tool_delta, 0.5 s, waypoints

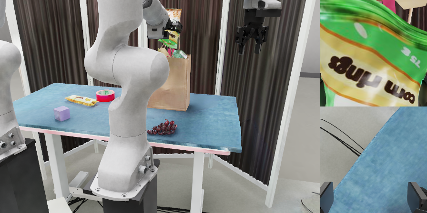R 348 177 1013, -1 100 0, -91 -1 -42, 70. L 46 128 1257, 34 42 84, -94 5 35, 80. Camera 504, 0 37 93, 100 0 0

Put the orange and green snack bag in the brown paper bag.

R500500500500500500501 L499482507501492506501
